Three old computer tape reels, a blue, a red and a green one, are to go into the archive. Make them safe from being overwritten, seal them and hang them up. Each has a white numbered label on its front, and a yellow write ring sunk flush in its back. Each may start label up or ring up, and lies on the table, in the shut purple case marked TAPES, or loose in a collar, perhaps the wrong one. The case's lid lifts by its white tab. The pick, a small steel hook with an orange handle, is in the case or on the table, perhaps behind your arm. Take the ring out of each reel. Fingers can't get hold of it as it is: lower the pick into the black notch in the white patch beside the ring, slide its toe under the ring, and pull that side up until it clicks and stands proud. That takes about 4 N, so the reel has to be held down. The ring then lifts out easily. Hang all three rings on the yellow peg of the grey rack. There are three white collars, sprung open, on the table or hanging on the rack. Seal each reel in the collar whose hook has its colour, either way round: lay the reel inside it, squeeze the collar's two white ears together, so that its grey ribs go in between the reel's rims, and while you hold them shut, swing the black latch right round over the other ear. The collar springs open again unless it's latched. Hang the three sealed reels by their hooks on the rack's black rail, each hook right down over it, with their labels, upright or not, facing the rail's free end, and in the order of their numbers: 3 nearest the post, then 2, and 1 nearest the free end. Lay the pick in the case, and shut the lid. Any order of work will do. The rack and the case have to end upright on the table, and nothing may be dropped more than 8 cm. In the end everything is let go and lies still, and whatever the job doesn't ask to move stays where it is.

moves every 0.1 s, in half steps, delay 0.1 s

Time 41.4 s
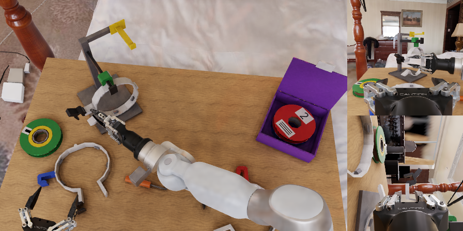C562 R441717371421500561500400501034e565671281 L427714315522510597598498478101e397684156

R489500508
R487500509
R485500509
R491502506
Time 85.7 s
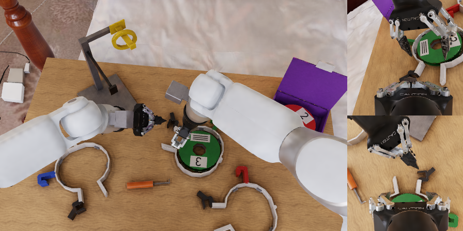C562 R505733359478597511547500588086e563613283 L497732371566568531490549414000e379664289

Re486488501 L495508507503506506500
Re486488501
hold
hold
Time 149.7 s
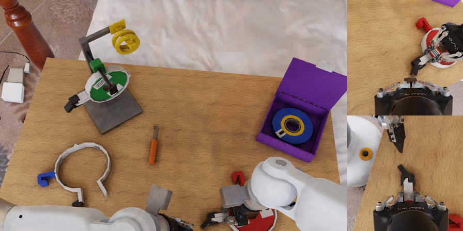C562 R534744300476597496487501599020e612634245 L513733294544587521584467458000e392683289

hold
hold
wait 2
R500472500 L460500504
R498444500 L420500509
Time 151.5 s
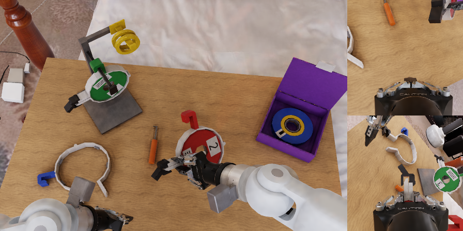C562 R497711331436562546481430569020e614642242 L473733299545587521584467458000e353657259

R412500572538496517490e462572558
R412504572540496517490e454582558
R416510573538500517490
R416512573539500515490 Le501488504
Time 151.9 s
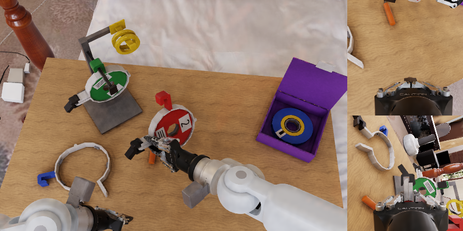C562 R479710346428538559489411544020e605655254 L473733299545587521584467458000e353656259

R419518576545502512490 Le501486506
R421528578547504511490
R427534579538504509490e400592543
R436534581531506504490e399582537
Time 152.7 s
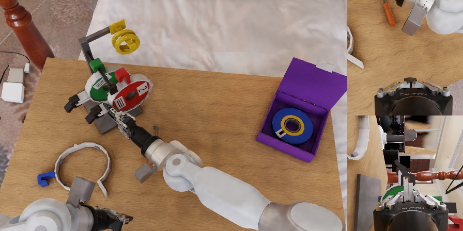C562 R449715377428501569500400502020e571679274 L473733299545587521584467458000e353655259

R472494534
R492496514
R505498505
R502496502
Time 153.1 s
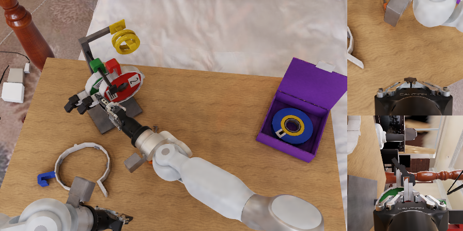C562 R444715383428501569500400502020e563680277 L473733299545587521584467458000e353655259

R500496502
R500496502
R500496500
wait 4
R496502499500502498490
R491504498499506496490
R487502494
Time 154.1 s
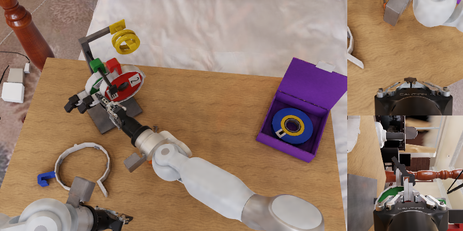C562 R444715383429502571499400502020e563680277 L473733299545587521584467458000e353655260

R479502488500502498490
R482504489
R483506487
R483508487
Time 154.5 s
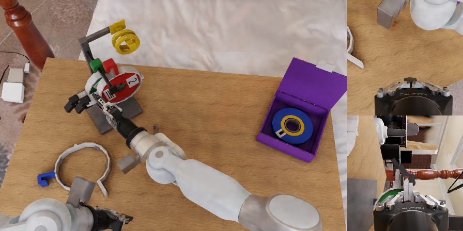C562 R442714382431502573498400501020e562680277 L473733299545587521584467458000e353655260

R483508487
R483508487
R483508487e493516493
R485510487e492518491
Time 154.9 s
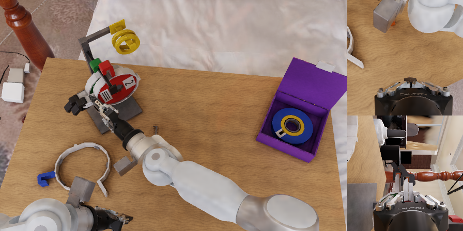C562 R439714381431502572498400501020e561680278 L473733299545587521584467458000e353655260

R486508488
R488510492
R491516494
R495518495
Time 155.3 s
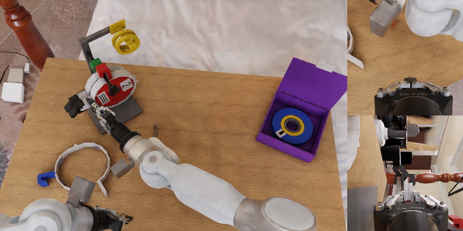C562 R438715380431502572498400501020e560682277 L473733299545587521584467458000e353655260

R495520495
R495520495
R495518495
R497516494
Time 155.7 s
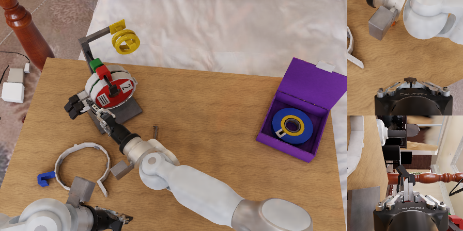C562 R437717379431502572498400501020e559684276 L473733299545587521584467458000e353655260

R497518496
R499516496
R499512496e499512492
R499506496e499512492
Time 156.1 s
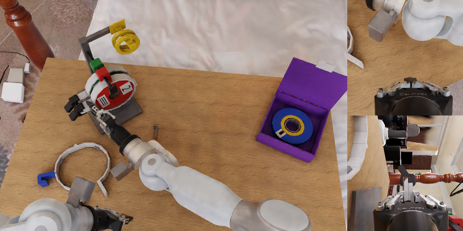C562 R437719379431502572498400501020e558684276 L473733299545587521584467458000e353655260

R500508498
R500506498
R497506496
R498506498
R498504498
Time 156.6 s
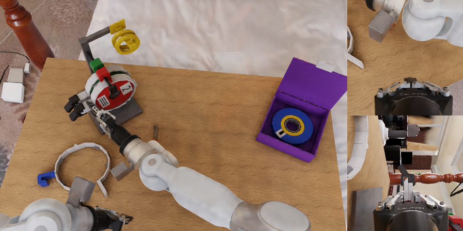C562 R437719379431502572498400502020e558685275 L473733299545587521584467458000e353655260

hold
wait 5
R500500500500500500519
R500500500500500500519
R500500500500500500517
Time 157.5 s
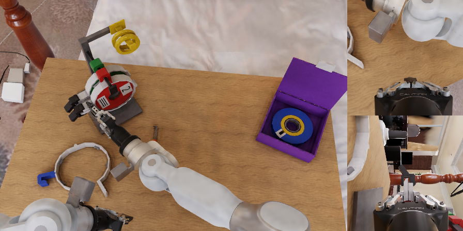C562 R437720379431502572498400501027e558686275 L473733299545587521584467458000e353655260

R502502500500500500506
hold
hold
hold
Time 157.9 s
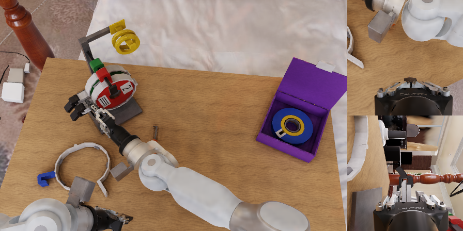C562 R437719379431502572498400501038e558686275 L473733299545587521584467458000e353655260

hold
R521502480
R539502460
R553500447498502498500
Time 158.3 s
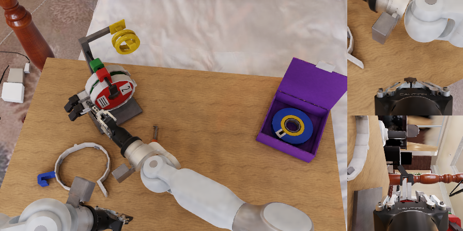C562 R439719377431502572498400501038e561685274 L473733299545587521584467458000e353655260

R552494439495500497500
R569482444483504485500
R589472457472508473500e603434474
R596452470472506473507e595424474
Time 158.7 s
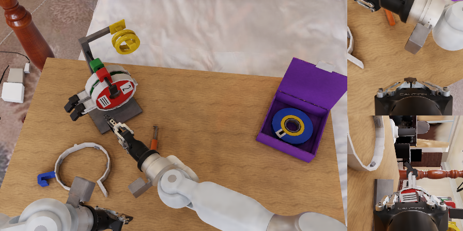C562 R454721367435517574489401512038e578680268 L473733299545587521584467458000e353655260

R599460477473506475507
R610474487475508474507
R610478491477508474500
R611486495477508474500
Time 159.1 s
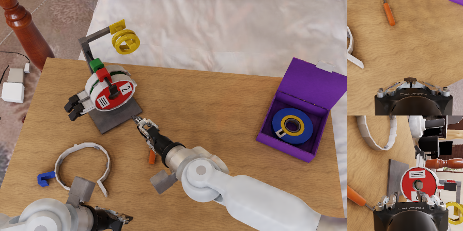C562 R476717362445544570471410534045e594665263 L473733299545587521584467458000e353655260

R609486498477506476500e540450474
R612492499477506476500e534458473
R614494501477508476500
R615494503477508476506
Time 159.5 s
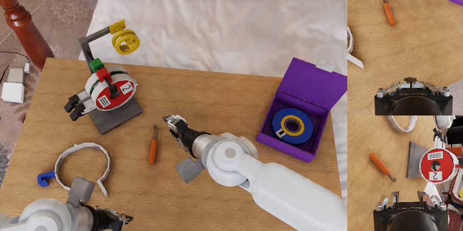C562 R499718360458566562457425551046e602654259 L473733299545587521584467458000e353655260

R619496506477510476506
R619500506479510477505
R619502504479508477500e508482490
R619506504479508477500e505490495
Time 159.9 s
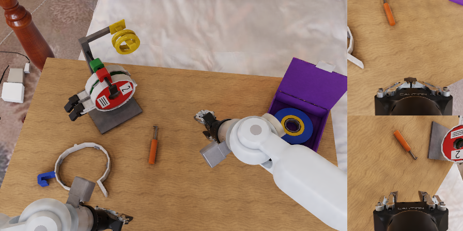C562 R522719360474582551449444565051e605646257 L473733299545587521584467458000e353655260

R617504506480508479500
R619506504480508479500
R619506506482508481500
R619510504482508481505
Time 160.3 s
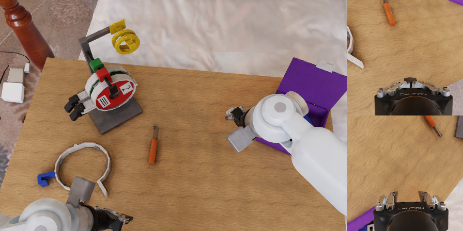C562 R545721359489592538444463574051e605643256 L473733299545587521584467458000e353655260

R618512502482508481505
R616512502483508483500e494500509
R616514502483508483500e492502510
R614518501485508485500
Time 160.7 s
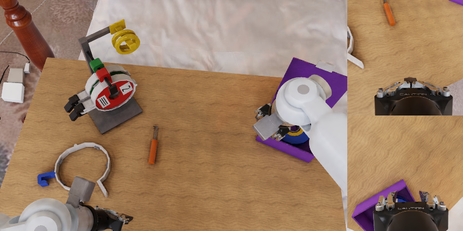C562 R569724359503597525444481581056e604641258 L473733299545587521584467458000e353655260

R614522499485506485500
R617520496485506485500
R615520496485506485500
R571512499492506491500
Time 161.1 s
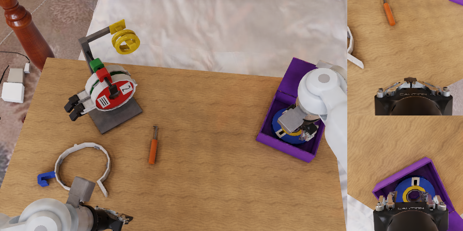C562 R592729358515598514445497583056e602641260 L473733299545587521584467458000e353655260

R523504502
hold
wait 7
R505520503
R507538507
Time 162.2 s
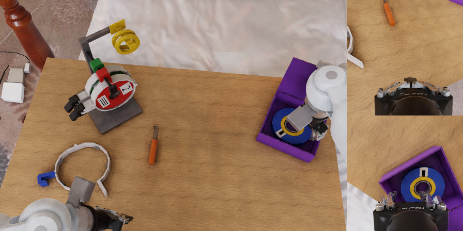C562 R598730358517598512447499585056e601642261 L473733299545587521584467458000e353655260

R507536503
R507528503
R505524505e492498510
R504520499e492492510
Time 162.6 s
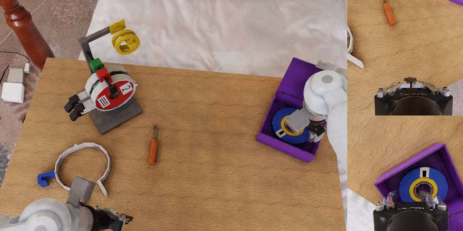C562 R599737359517598512447499585056e600644263 L473733299545587521584467458000e353655260

R506512501
R505506505
R505510503
R504514501
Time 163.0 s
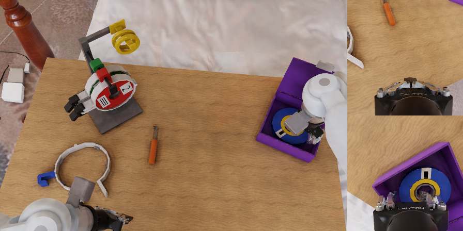C562 R599740360517598512447499585056e599644264 L473733299545587521584467458000e353655260

R504516501
R502514502
R502510500
R502504500500502498460
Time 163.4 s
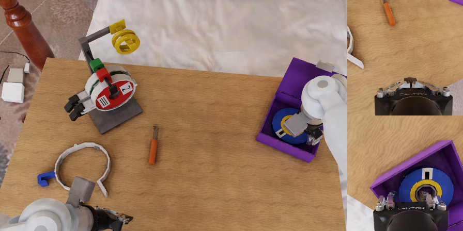C562 R600743360517598511447499585056e598645265 L473733299545587521584467458000e353655260

R502500500500500498460
R500500500498500500460
R500500498498500500460
R500500498500500500460
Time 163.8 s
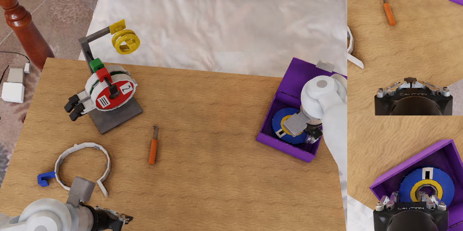C562 R600743360518598511448500585043e598645265 L473733299545587521584467458000e353655260

R500500498500500500460
hold
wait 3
R500468500 L503476507517520495514
R502436500 L507450513537538489509
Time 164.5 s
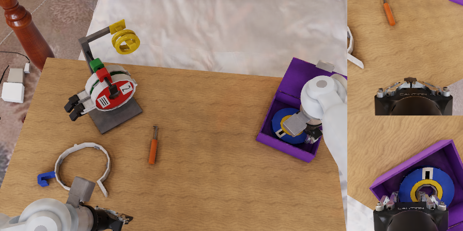C562 R600743359518598510448501585043e598645265 L474732299546586522583467454001e352654258

R500410508503498504490 L502442512547538489513
R496402511505498505490 L504444509549536489506
R469406498503490526490 L505448505549534489511
R442410486503482546490 L501450508551530488508
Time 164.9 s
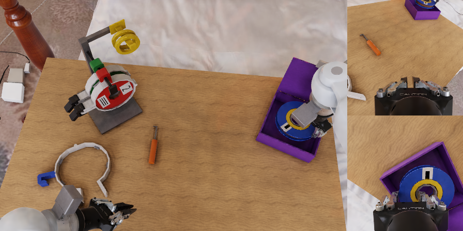C562 R600730359516598510447500585043e600640263 L476720303559573533566480427013e348647247

R430420477503484546490 L503452506553526488512
R419432471502488540490e526472465 L501456504553522488508
R400444466502486534490e520472468 L503460504553518488512
R403448463504486530490 L501460506555514490508
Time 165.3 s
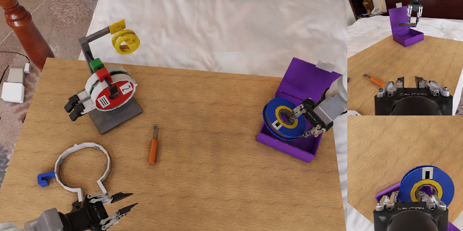C562 R582714352480598509440481578043e606635255 L477706306575546547547513413028e345639235

R400452458501488528490 L500462508557508489511
R399452460501488526490 L500462510557506489508
R393452461503488524490 L502464510555504492512
R395454459503488524490 L500462512558500493508
